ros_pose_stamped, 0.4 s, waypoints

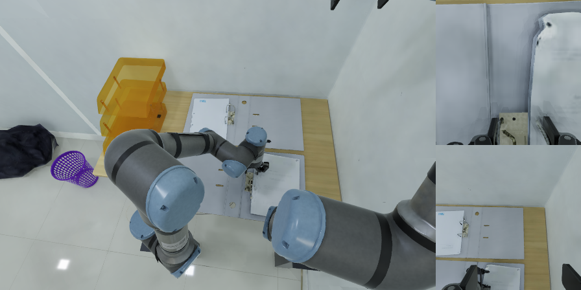R 374 -227 734, 48 -1 -87, -1 -100 1, 88. L 300 -58 31, 0 0 -100, -5 -100 0, 51. Camera -136 -15 1004, 50 12 -86, 10 -99 -7
right_pose: {position: {x: 0.3736, y: -0.2274, z: 0.7345}, orientation: {x: 0.968, y: -0.001, z: 0.250, w: 0.005}}
right_gripper: {position: 0.0876}
left_pose: {position: {x: 0.2998, y: -0.0579, z: 0.0305}, orientation: {x: 1.000, y: -0.027, z: 0.000, w: 0.000}}
left_gripper: {position: 0.0509}

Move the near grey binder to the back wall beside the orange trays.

left_pose: {position: {x: 0.3034, y: -0.0565, z: 0.0374}, orientation: {x: 1.000, y: -0.012, z: 0.000, w: -0.004}}
left_gripper: {position: 0.0106}
